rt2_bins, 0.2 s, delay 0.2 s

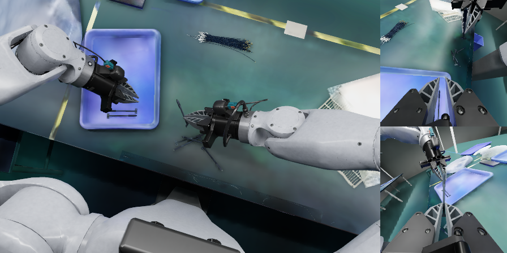R 268 59 166, -3 89 -46, 91 -17 -39, 4. L 280 215 136, 0 -63 -78, -92 -30 25, 11. Camera 146 15 855, 15 4 -99, 29 -96 0

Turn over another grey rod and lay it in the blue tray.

0 133 131 135 147 132 127 255 137 103 155 67 137 131 210
